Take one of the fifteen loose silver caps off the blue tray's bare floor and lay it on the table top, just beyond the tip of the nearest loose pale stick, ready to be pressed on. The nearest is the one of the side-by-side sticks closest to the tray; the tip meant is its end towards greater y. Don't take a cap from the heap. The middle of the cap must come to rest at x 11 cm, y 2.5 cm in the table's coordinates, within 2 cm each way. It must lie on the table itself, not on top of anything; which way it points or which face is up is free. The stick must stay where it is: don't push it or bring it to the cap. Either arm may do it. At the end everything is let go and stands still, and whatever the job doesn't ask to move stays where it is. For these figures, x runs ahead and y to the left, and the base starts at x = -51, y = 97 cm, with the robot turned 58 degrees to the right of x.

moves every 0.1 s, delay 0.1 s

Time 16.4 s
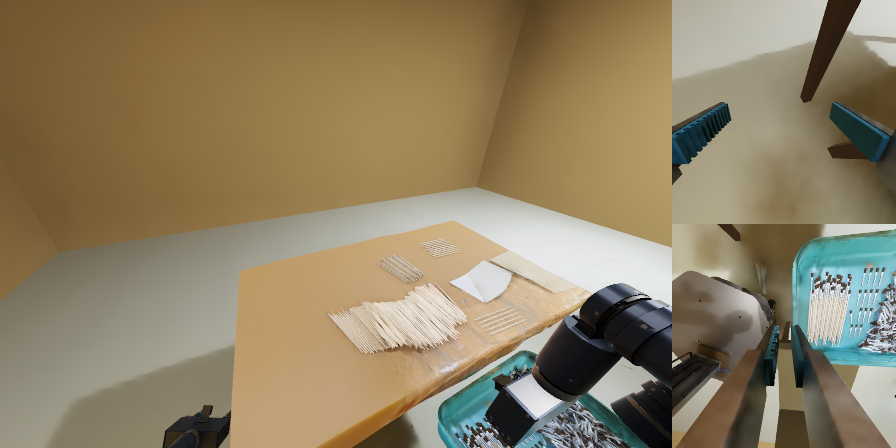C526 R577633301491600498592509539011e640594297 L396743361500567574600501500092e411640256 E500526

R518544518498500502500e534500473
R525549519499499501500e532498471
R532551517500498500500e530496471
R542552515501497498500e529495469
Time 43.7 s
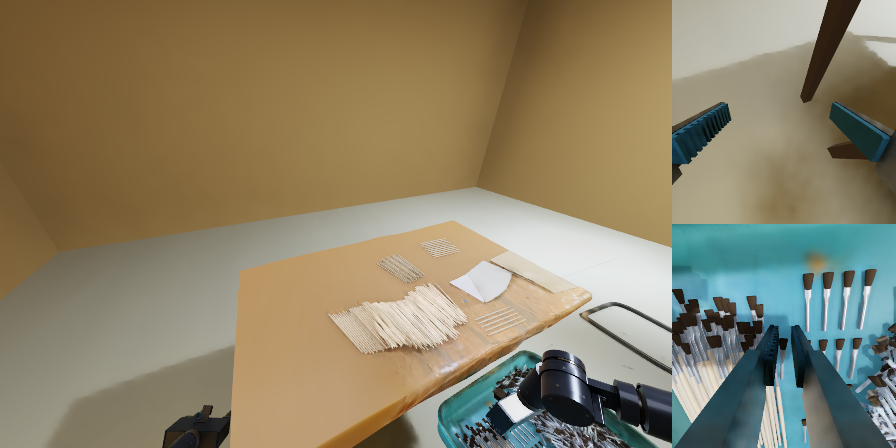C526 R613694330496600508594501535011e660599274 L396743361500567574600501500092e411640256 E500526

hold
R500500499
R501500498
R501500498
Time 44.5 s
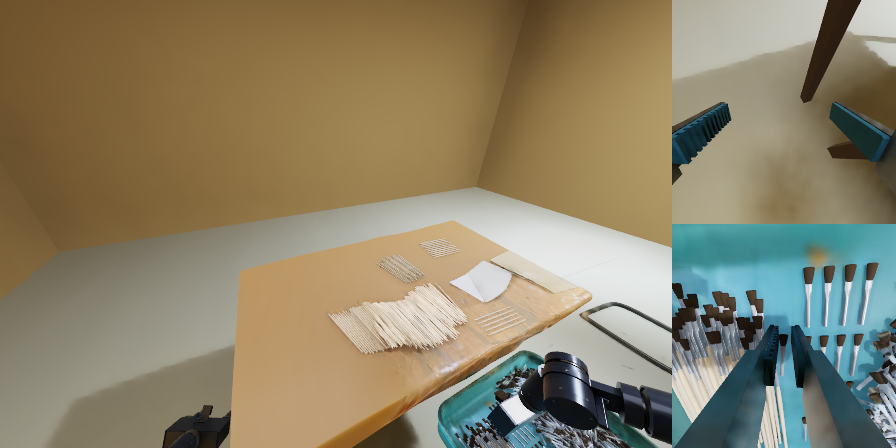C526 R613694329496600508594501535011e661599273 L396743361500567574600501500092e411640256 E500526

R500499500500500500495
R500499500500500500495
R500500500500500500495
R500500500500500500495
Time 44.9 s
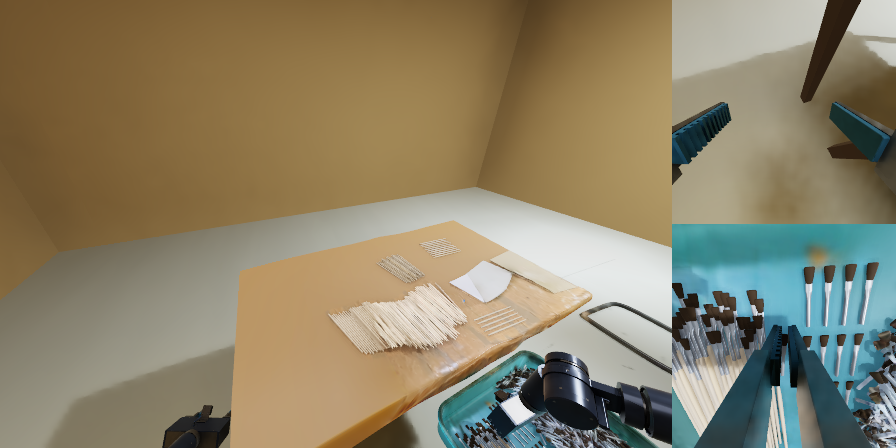C526 R613694329496600508594501535005e661599273 L396743361500567574600501500092e411640256 E500526

R500500500500500500495
R500500500500500500507
hold
hold
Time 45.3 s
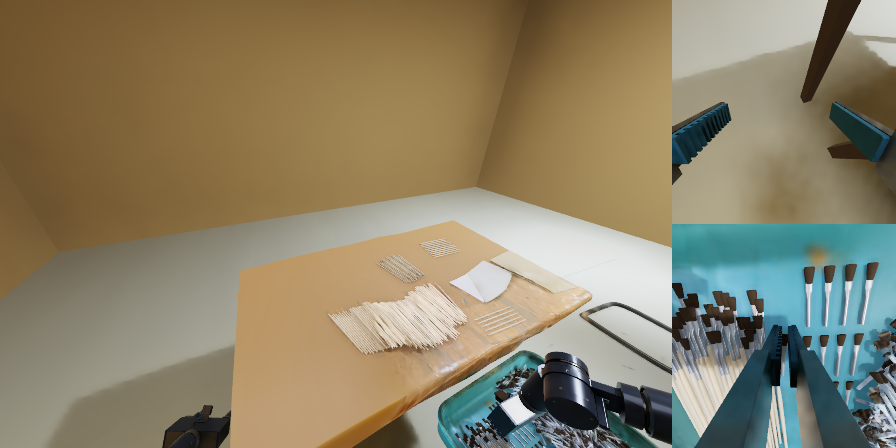C526 R613694329496600508594501535005e661599273 L396743361500567574600501500092e411640256 E500526

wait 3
R500499500
R501498500
R500497500
R501497500
hold
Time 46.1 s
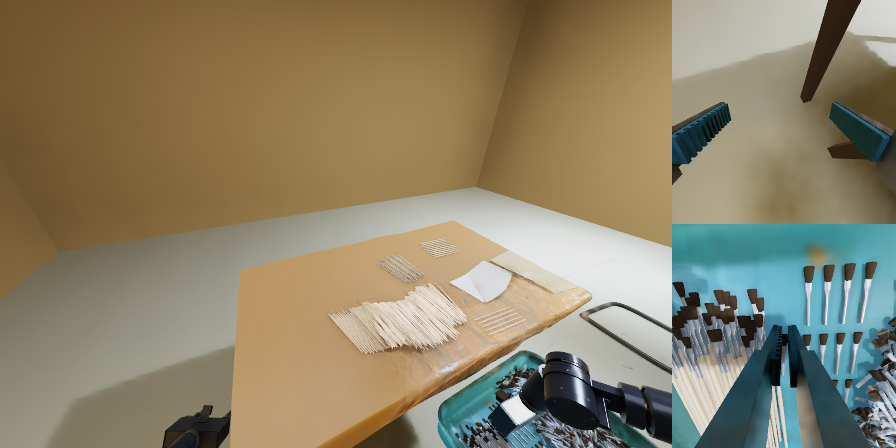C526 R613694329496600508594501535005e661599273 L396743361500567574600501500092e411640256 E500526

R501499501
R501498501
R502498500
R501498500
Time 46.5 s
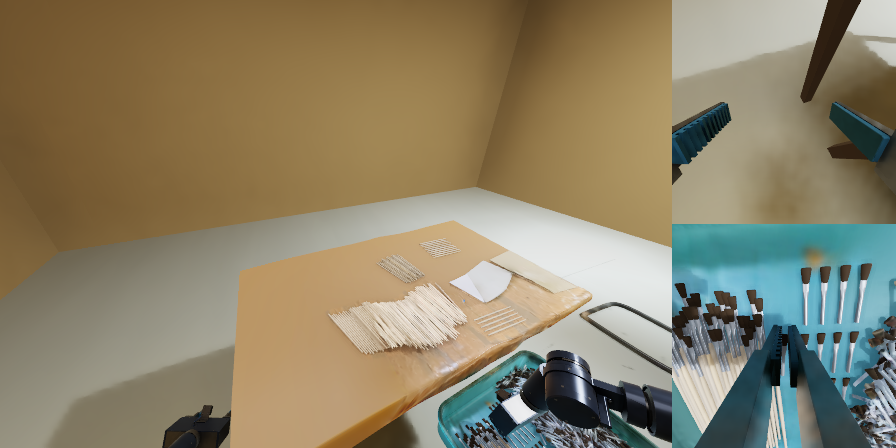C526 R614693329496600508594501535005e661598273 L396743361500567574600501500092e411640256 E500526

R501499499
R501500498500499500500
R502500498
R502499498
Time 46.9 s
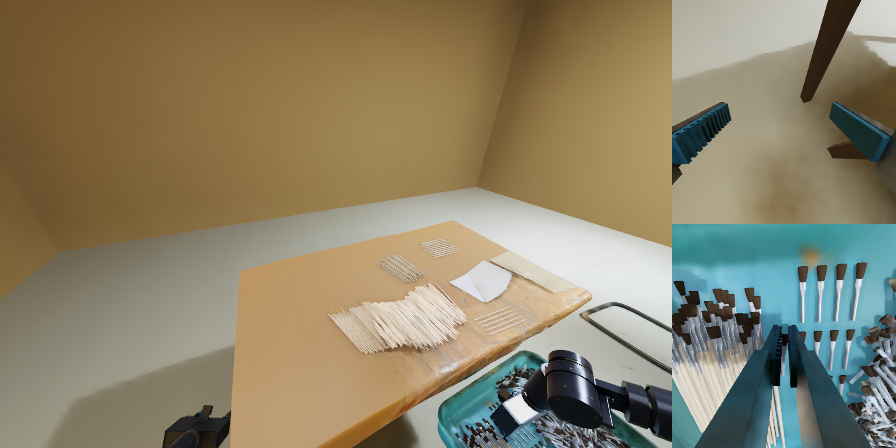C526 R614693329496600508593501536005e662598273 L396743361500567574600501500092e411640256 E500526

R501500498
R501500498
R501500498
R501500498
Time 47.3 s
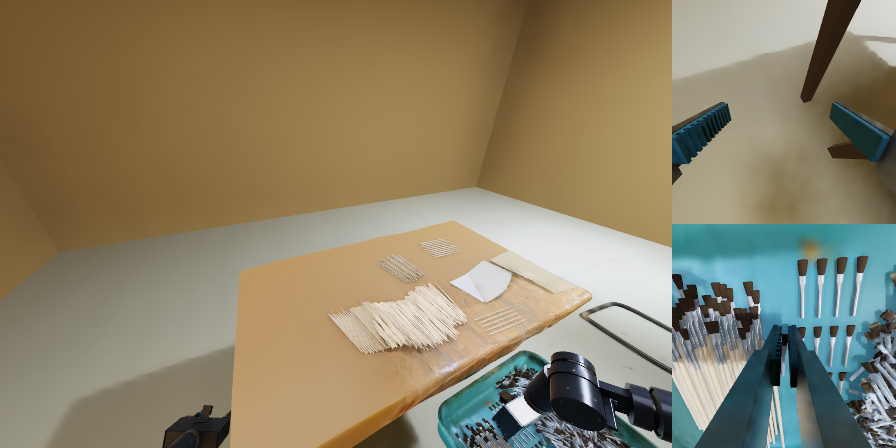C526 R615693328496600508593501536005e662598272 L396743361500567574600501500092e411640256 E500526

R501500499
R501499499500499500500
R501499498
R502500498
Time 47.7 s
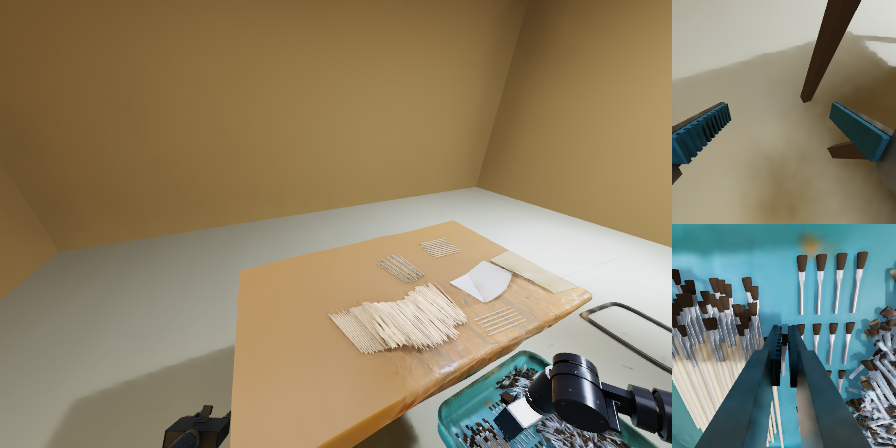C526 R615693328496600508593501537005e663598271 L396743361500567574600501500092e411640256 E500526

R502500498
R501500498e502495501
R501500498e502495501
R502499498
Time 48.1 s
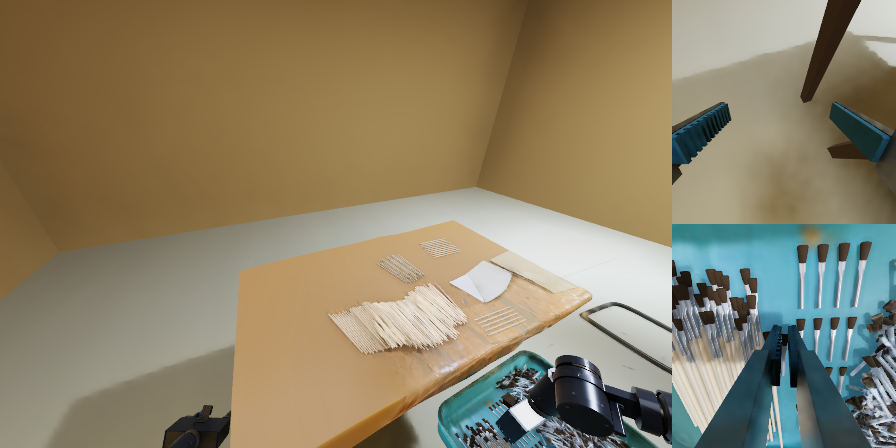C526 R616693326496600508593501537005e664597271 L396743361500567574600501500092e411640256 E500526

R501499498
hold
R501500499500499500500
R501500498
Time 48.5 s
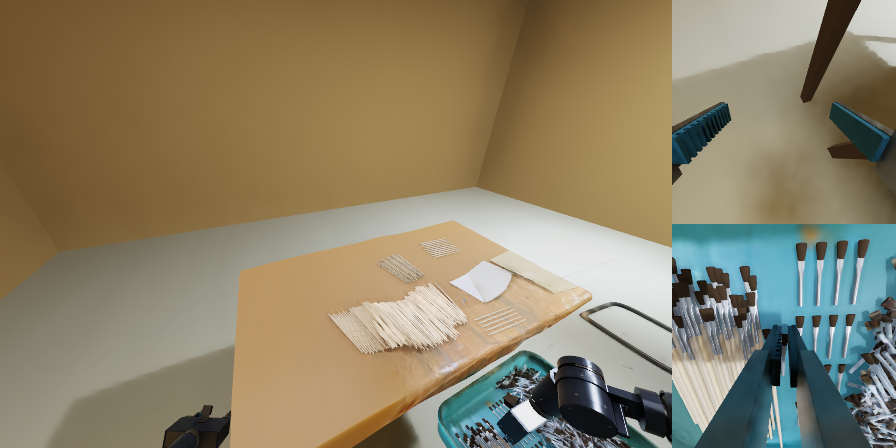C526 R616693326496600508593501537005e664596271 L396743361500567574600501500092e411640256 E500526

R501500498
R502500498
R502500498
R501500498
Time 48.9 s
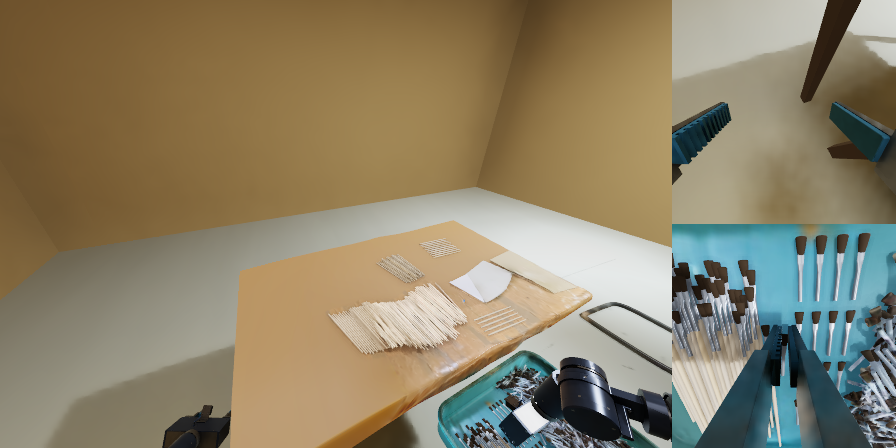C526 R617693325496600508593501538005e665596270 L396743361500567574600501500092e411640256 E500526

R501500498
R501500498
hold
R501499499500499500500
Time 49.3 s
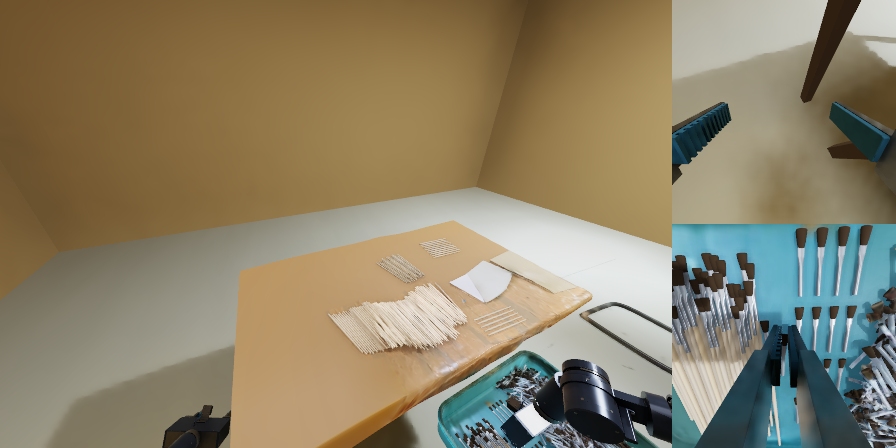C526 R617693324496600508593501538005e665596269 L396743361500567574600501500092e411640256 E500526

R501499498
R501500498
R501500498
R502500498
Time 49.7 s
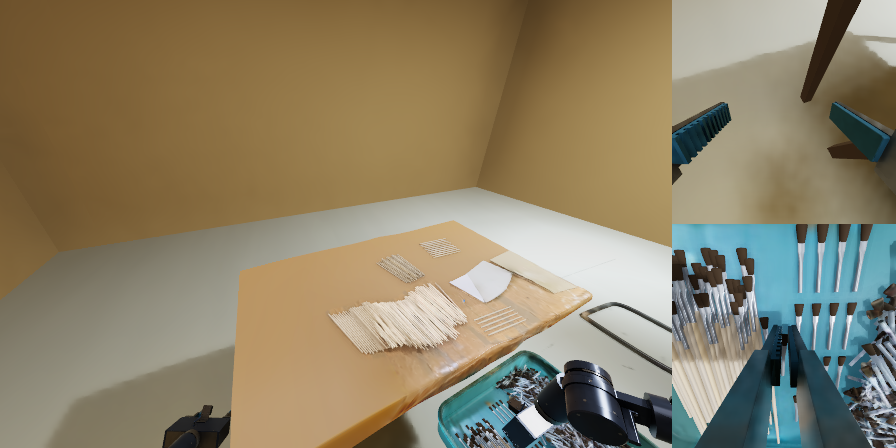C526 R618693324496600508592501539005e666595269 L396743361500567574600501500092e411640256 E500526

R502500498
R501500498
R501499498
Re502495501
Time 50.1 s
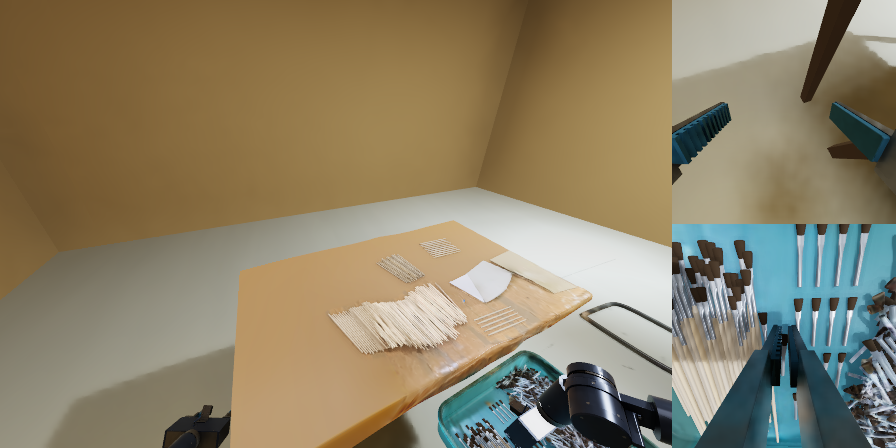C526 R618693323496600508592501539005e666595268 L396743361500567574600501500092e411640256 E500526

R501500499500499500500e501495502
R501500499
R501500498
R501500498
